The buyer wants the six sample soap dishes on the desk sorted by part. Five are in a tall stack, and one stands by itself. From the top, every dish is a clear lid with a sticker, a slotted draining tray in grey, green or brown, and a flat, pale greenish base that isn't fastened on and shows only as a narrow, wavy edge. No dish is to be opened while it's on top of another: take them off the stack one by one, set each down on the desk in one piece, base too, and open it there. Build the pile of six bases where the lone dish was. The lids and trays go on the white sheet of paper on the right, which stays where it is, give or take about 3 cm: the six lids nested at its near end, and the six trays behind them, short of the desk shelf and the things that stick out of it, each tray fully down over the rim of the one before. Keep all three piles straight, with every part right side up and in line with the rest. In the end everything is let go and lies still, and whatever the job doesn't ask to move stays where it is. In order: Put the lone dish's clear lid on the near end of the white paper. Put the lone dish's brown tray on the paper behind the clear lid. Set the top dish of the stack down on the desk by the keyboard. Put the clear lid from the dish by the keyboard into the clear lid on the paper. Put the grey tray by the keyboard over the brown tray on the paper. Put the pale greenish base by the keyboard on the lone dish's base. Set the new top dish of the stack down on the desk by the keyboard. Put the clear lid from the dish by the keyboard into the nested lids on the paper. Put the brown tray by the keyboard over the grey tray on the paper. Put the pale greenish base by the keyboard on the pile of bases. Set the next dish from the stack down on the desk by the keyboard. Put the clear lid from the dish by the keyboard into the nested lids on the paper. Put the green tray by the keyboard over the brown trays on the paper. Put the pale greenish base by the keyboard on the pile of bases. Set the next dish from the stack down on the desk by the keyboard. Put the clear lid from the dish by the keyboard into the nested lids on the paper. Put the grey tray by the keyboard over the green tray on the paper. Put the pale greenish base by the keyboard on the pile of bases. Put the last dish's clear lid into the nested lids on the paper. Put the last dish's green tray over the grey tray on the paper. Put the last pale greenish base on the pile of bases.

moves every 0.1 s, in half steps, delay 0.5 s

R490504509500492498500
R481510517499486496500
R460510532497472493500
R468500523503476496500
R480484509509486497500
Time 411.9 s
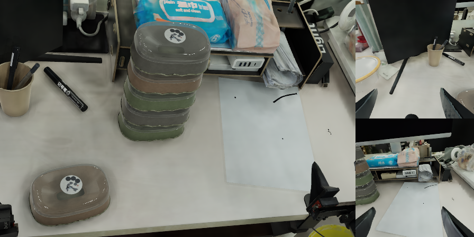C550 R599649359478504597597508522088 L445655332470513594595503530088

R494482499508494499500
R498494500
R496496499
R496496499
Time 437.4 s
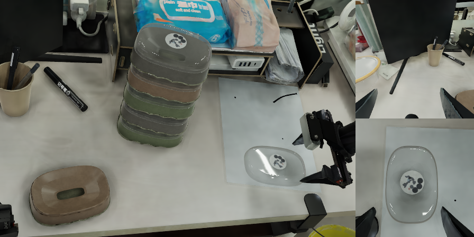C550 R599681380446584501497497600087 L445655332470513594595503530088

R453496490509502495500
R445496487509500495500
R432494482511498496500
R451494490509500497500
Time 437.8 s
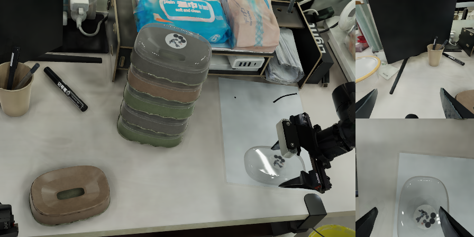C550 R586680374448585502492493599082 L445655332470513594595503530088

R450494494509502497492
R443494490511500496492
R429492486513498496500
R450492494511502498500
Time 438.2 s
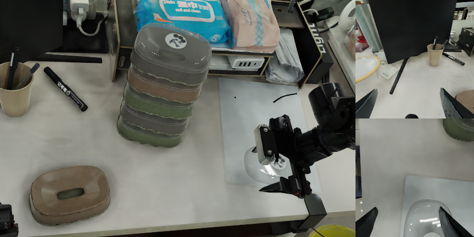C550 R574679370449586504489488599082 L445655332470513594595503530088

R450494495511502498500
R440492494511500498500
R426490491513498498500
R447492499511502498500
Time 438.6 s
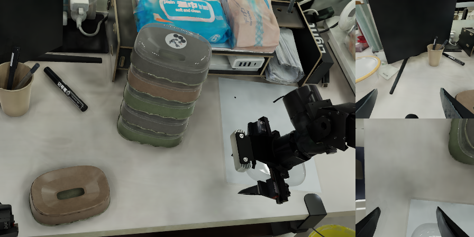C550 R561678366451587507485484597074 L445655332470513594595503530088

R447492501511502498492
R437492499511500498492
R423490497513498498500
R445492501510502500500
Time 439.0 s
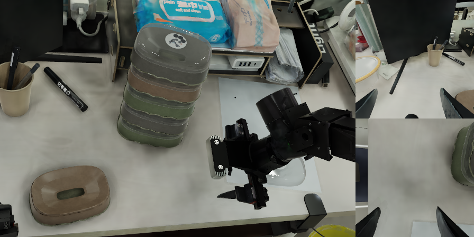C550 R552677363452587509482480596074 L445655332470513594595503530088

R445490503510502500500
R435490501512500500500
R423488497513498498500
R445490501510502500500
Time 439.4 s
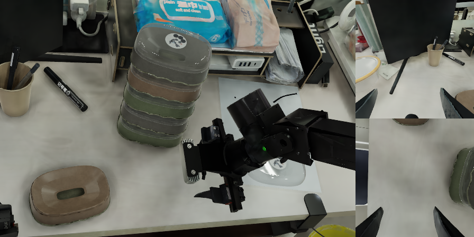C550 R540676361453588511479476595067 L445655332470513594595503530088

R447490503510502500492
R437490503513500498492
R421488499513498498500
R445492499508500499500
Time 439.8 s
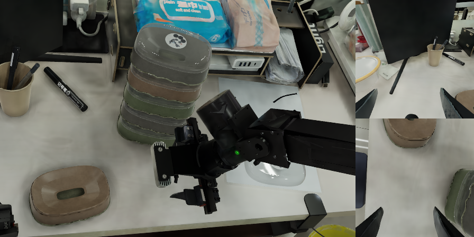C550 R529675359454588514476472593067 L445655332470513594595503530088

R449494501508502499500
R439494502511500498500
R427492498513500498500
R446494497510500500500
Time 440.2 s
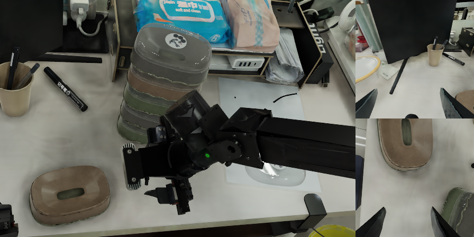C550 R514674357454587518472467590059 L445655332470513594595503530088

R457500503508502499492
R461502505508502499492
R463502504508502501500
R469500501508502501500
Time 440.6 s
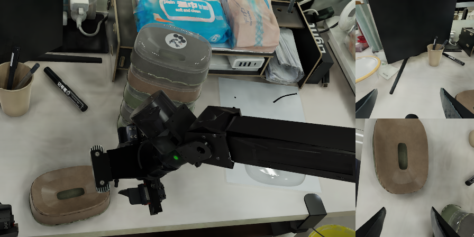C550 R505674357455587520470464588059 L445655332470513594595503530088

R475498506508502501500
R477498506506502501500
R481496505
R481496505506502501500
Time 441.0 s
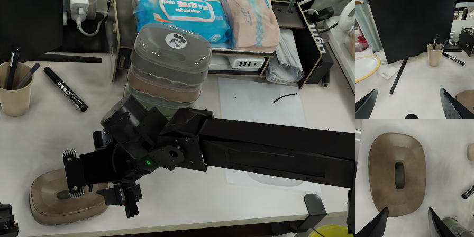C550 R496675355456587522467462586052 L445655332470513594595503530088

R481496505506502501500
R481498505506502501500
R487496506506502501500
R493494507504504503500
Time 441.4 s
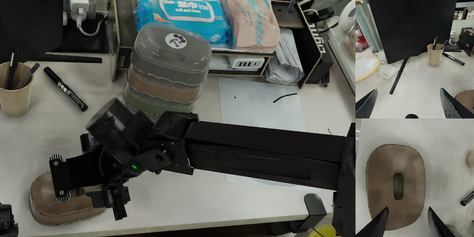C550 R492676355456587523466460585052 L445655332470513594595503530088

R497494508
R497494508
R497494508
R497494508
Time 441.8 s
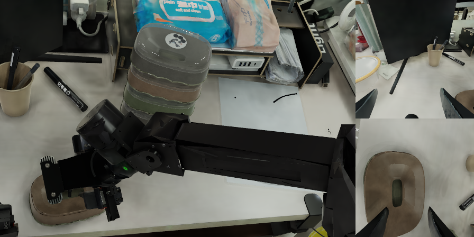C550 R489677354457587524465459585052 L445655332470513594595503530088

R497494508
R497494504
R498496502
hold
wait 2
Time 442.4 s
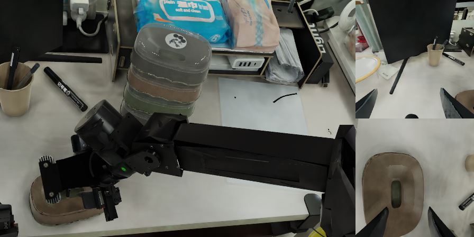C550 R489676355457587525466459585052 L445655332470513594595503530088

R489510504
R480524509
R477538514502502500500
R483544517
R487538518
R491532519
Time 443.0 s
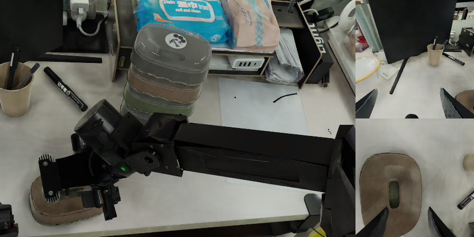C550 R488676355456586526467458585052 L445655332470513594595503530088

R494518511
R495508505
R496502501
R498504500
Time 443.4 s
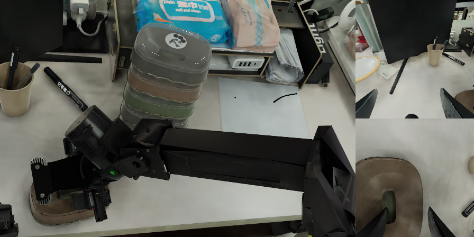C550 R485683358456586527468457585052 L445655332470513594595503530088

R500506500498498500475
R500506500498498500475
R500504500498498500486
R500504500500500498487
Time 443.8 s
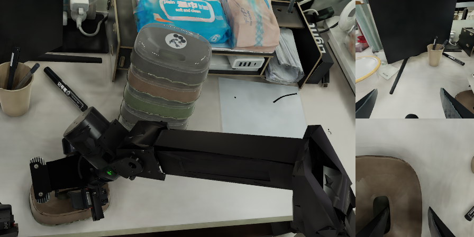C550 R484685359456586528469457585052 L445655332470513594595503530088

R500502498500500498487
R502498498
R502492498
R502484498
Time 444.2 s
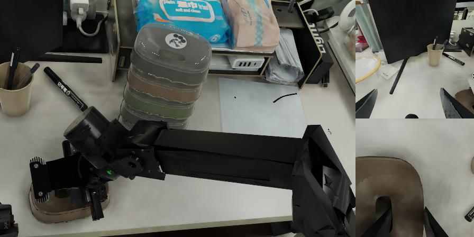C550 R484685360456586527469457585041 L445655332470513594595503530088

R502476498
R500466500
R500458500
R514444500
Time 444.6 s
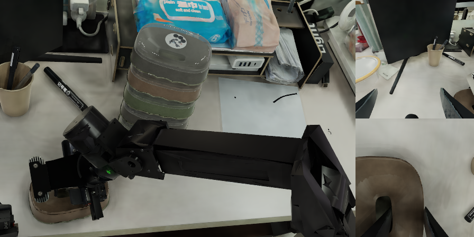C550 R484685360456586527468457585041 L445655332470513594595503530088

R530436503502502502490
R552440507502504502490
R565452509500506502490
R570458508500506500490
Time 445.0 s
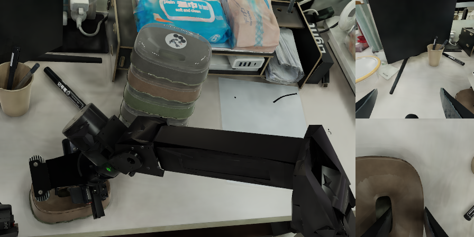C550 R485684359458587526468459585041 L445655332470513594595503530088

R567456510500506502490
R568454506502504502490
R570456506500504502490
R542472503
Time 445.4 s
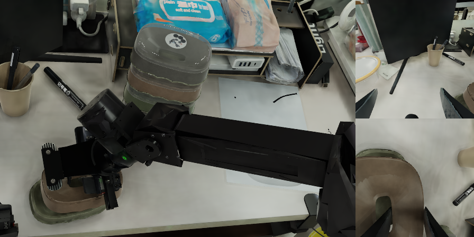C550 R491674360457586527469458585041 L445655332470513594595503530088

R544476503500504500490
R558478504
R571468510500504502490
R545476510
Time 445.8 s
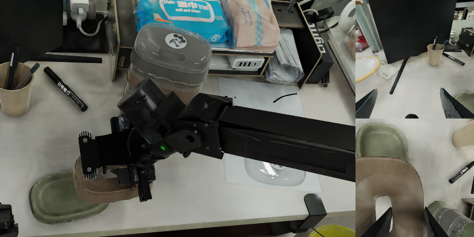C550 R506666362459586530473457587041 L445655332470513594595503530088

R547488508500504500490
R559494508500504500490
R573488514500506500490
R546488514
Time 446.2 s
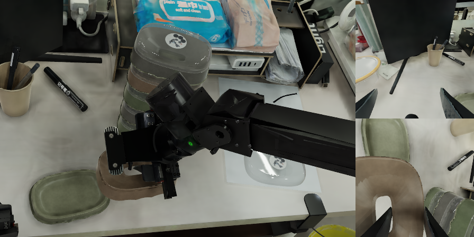C550 R514663363459586530475458587041 L445655332470513594595503530088

R542498515502502502490
R554508517500502502490
R568508530502506502490
R541500523
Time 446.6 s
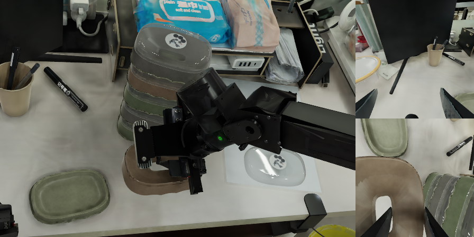C550 R525661365461587531478458588041 L445655332470513594595503530088

R534502526
R541504533502500502490
R557508544502506502490
R536502528
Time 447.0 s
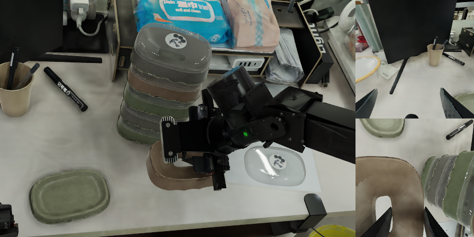C550 R536662369462587532481459589041 L445655332470513594595503530088

R532502528502502502490
R536504537
R552510550500504502490
R533508532
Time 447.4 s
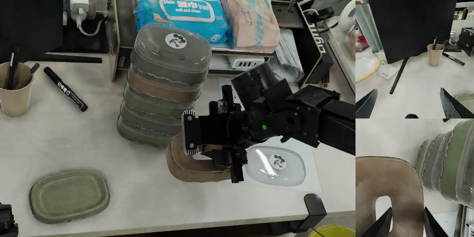C550 R546664375463587534484458589041 L445655332470513594595503530088

R529504533502502502490
R531504542502502502490
R549510557
R530504538
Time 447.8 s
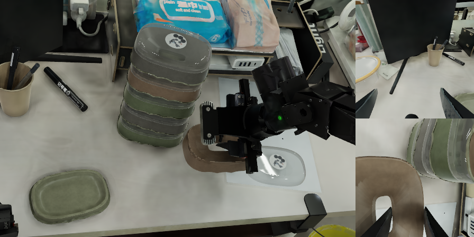C550 R556667383464586535488458590041 L445655332470513594595503530088

R526504535502502502490
R533504542
R545510554502504502490
R532504538
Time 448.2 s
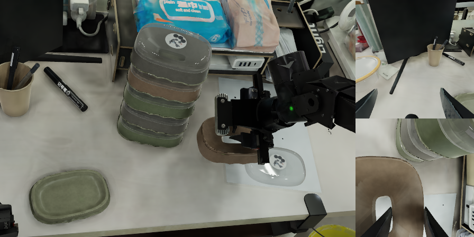C550 R563669391466587536490458590041 L445655332470513594595503530088

R526504535502502502490
R531506542502502502490
R548512553500504502490
R532508536
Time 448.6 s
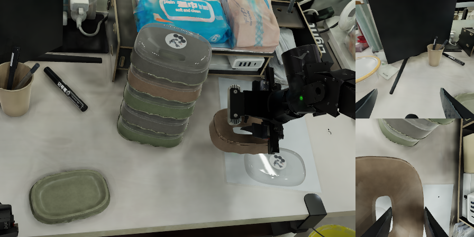C550 R569670398466587537492458591041 L445655332470513594595503530088

R526512529500500502490
R525516531500500502490
R529518533500502502490
R527512529
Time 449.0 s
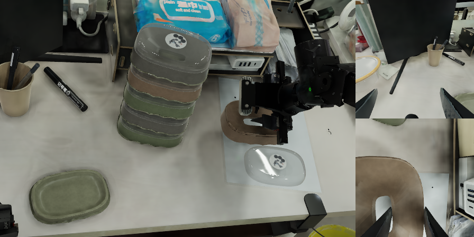C550 R577673406467586539495458591041 L445655332470513594595503530088

R515512521
R508514514
R502514511502500502490
R501512508
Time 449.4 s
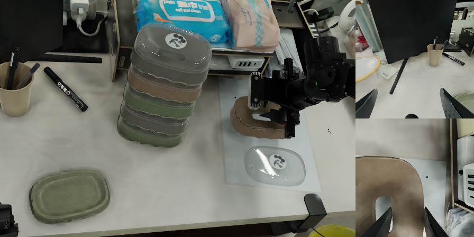C550 R583676412469587539497458591041 L445655332470513594595503530088

R501510506
R503512505
R503512505
R503512505
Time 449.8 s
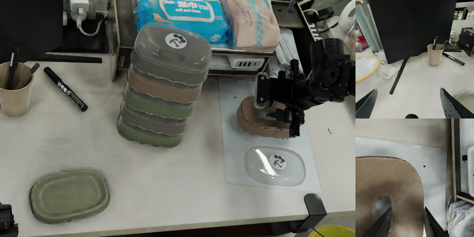C550 R588680416469587539499458591041 L445655332470513594595503530088

R500506502
hold
R496498499
hold
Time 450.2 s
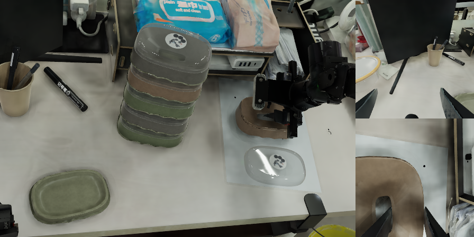C550 R588682417469586540499458591041 L445655332470513594595503530088

hold
hold
hold
R500504498
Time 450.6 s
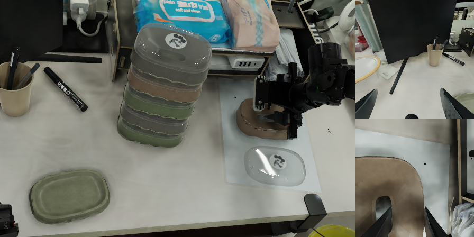C550 R589683418470586540499458591041 L445655332470513594595503530088

R498510498500502502490
R499512496
R498510500
R500510500
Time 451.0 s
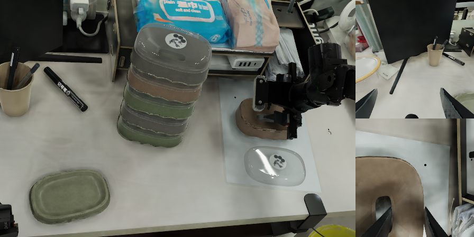C550 R588683418469586540499458591041 L445655332470513594595503530088

R500508500
R500504500
hold
hold
